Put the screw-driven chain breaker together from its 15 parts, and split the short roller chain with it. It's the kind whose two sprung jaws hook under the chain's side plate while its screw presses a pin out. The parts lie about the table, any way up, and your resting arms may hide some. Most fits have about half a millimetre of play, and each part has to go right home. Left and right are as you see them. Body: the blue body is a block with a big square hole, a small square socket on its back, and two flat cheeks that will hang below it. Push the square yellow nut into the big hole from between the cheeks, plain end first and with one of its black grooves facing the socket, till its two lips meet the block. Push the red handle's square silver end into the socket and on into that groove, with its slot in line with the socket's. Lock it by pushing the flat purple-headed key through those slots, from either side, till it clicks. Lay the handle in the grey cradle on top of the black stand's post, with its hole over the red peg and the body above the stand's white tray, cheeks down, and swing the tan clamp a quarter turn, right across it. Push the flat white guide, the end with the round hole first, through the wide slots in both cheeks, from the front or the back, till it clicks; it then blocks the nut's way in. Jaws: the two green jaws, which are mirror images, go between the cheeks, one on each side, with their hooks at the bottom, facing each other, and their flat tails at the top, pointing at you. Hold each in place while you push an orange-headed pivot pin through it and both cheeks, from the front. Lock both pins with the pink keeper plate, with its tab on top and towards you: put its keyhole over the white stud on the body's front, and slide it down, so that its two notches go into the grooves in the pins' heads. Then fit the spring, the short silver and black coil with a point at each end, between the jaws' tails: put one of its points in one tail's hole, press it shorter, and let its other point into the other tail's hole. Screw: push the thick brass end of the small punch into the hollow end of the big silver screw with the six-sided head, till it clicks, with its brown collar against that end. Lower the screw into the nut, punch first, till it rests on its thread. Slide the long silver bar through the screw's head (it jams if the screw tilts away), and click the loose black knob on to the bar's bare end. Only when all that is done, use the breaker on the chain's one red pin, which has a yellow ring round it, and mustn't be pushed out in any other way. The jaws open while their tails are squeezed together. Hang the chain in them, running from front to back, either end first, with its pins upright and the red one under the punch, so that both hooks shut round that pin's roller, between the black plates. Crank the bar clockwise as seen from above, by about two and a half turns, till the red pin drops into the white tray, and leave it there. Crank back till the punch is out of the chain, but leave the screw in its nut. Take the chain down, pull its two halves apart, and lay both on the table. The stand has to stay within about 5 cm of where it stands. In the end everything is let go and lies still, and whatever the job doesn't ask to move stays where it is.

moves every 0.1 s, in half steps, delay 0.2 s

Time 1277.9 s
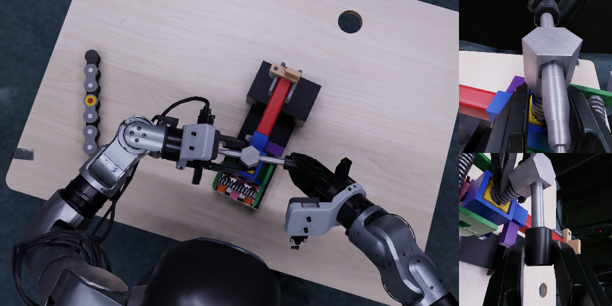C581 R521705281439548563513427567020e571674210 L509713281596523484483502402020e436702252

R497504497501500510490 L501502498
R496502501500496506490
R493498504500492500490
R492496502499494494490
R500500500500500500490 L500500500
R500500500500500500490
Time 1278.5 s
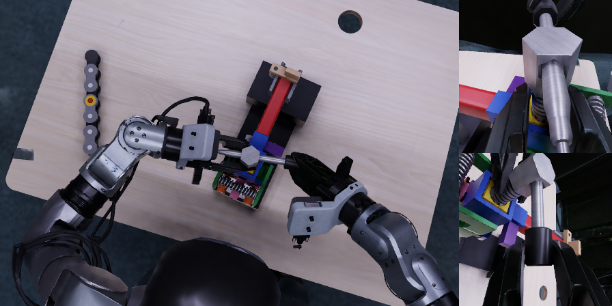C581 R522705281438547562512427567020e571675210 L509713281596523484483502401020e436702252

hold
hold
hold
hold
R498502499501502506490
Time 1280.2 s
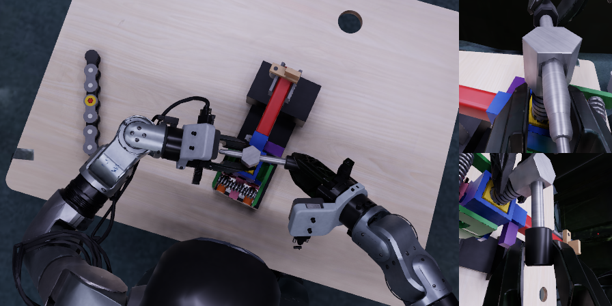C581 R522706281437544564516426566020e571675210 L509713282596523484483502402020e436702252

R500500500500500500490 L500500500
R500500500500500500490
hold
hold
hold
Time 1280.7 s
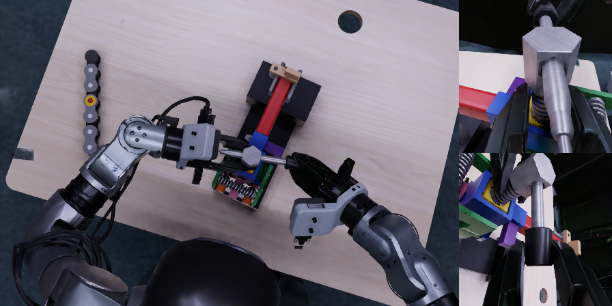C581 R522706281436544563515426566020e571675210 L509713282596523484483502402020e436702252

hold
R500504498499502504490
R500508498500504508490 L500500498
R497510497501504510490
R498506500499498504490
R497502503498494499490
R495500505497490495490
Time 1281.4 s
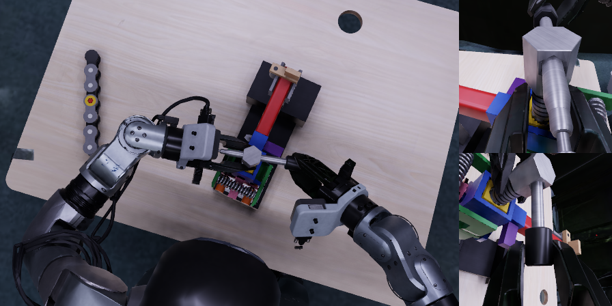C581 R522706281435541564517426565020e571676210 L509713282596523484483502401020e436702252

R494498501496496491490
R496496499495502489490
R495494495497504488490
R494496493498508492490
R494498491499512496490
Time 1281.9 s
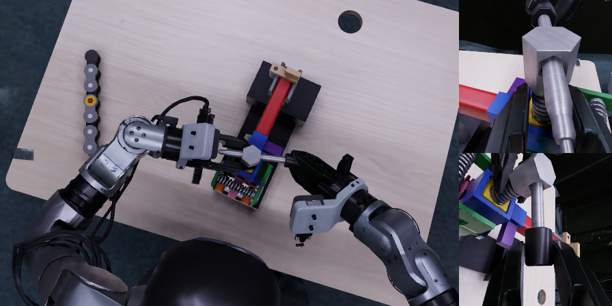C581 R522705281436546562511426567020e571675211 L509713282596523484484502401020e436702252

R493500489500512500490
R492504492500510506490
R490506494501506512490
R490508494501504514490
R491504498502496508490
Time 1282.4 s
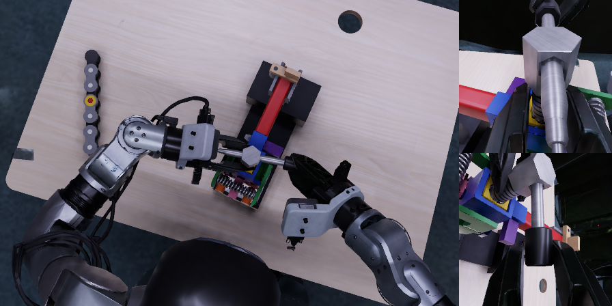C581 R521705280442547566516427566020e571674210 L509713282596523484483502401020e435702252

R492502502499488502490
R492502500498488500490
R487502499499492502490 L501502498
R483502498 L501502498
R483502496 L501502498
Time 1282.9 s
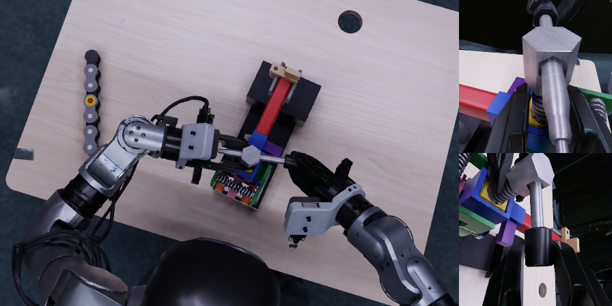C581 R521705281440545566516426566020e571675210 L509713282596523484483502401020e435702252

R500500500500500500490 L500500500
hold
hold
hold
hold
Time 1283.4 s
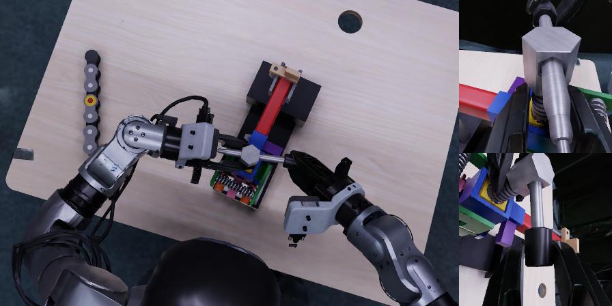C581 R521705281440545566516426566020e571675210 L509713282596523484483502401020e435702252

R500498498 L500500500500500500514
R501496496 L500500500500500500512
R501496496 L500500500500500500510
R500496498
R498496499 L499502502
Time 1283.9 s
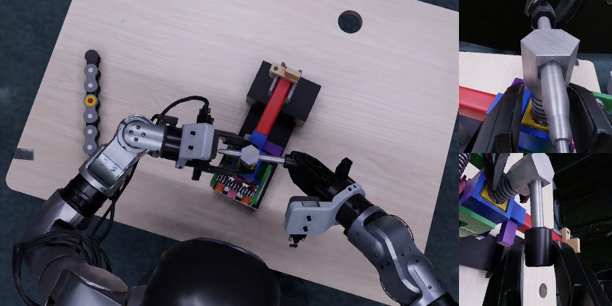C581 R521705281439545565516427566020e571675210 L509712281596522483482503402031e436702252

R498496499 L499502504
R498496499 L499502502
R498496499 L499504502
R498496499 L497504503
R498496500 L497504505
R498496500 L497504505
L497504505
L497504505
